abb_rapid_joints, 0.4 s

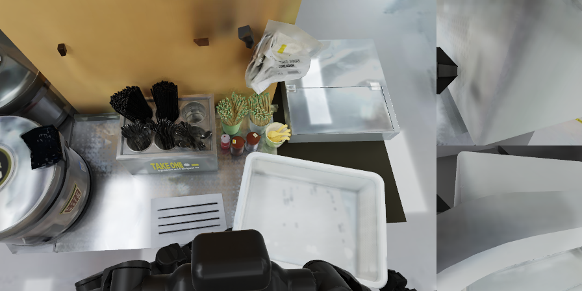R joints 61 -63 -3 -50 34 -61 -41, 50 -557 69, 72 32 -62, 69 -27 67, 0. L joints 5 43 -64 -103 -57 -2 17, 190 -36 65, 48 -85 -22, -43 -1 -90, 0. Camera 62 10 1297, 38 0 -93, -4 -100 -2
T_ROB_R: MoveAbsJ [60.6,-62.5,-2.5,-50.4,34.5,-61.1,-40.8], vmax, fine, tool0;
T_ROB_R: g_MoveTo 0.0;
T_ROB_L: MoveAbsJ [5.0,43.2,-63.7,-103.2,-56.7,-2.3,16.8], vmax, fine, tool0;
T_ROB_L: g_MoveTo 0.0;

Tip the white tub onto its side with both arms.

T_ROB_R: MoveAbsJ [68.5,-63.9,-6.9,-55.2,33.6,-62.2,-42.9], vmax, fine, tool0;
T_ROB_L: MoveAbsJ [6.6,44.5,-64.4,-106.8,-60.2,-1.2,19.9], vmax, fine, tool0;
